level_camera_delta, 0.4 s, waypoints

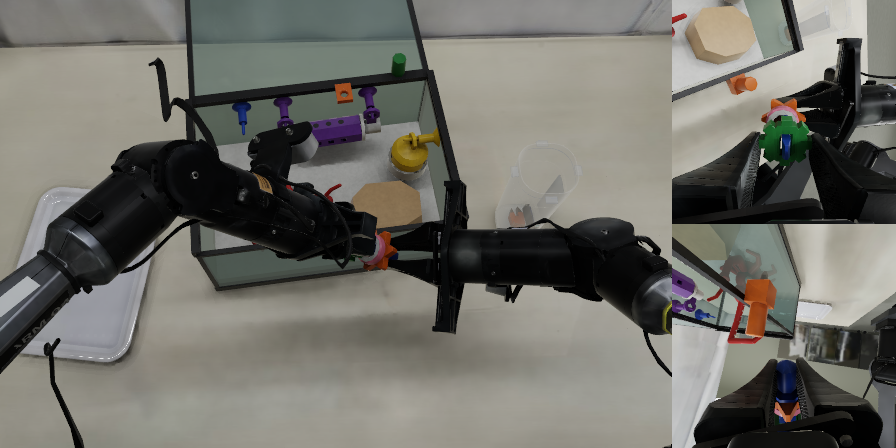R 54 650 247, -87 46 20, -13 17 -98, 14. L 2 593 240, 62 78 6, 77 -59 -24, 41. Camera 852, -1 92 40, 100 1 0

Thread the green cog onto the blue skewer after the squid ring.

R500500500500500500486 L512515501500501500459
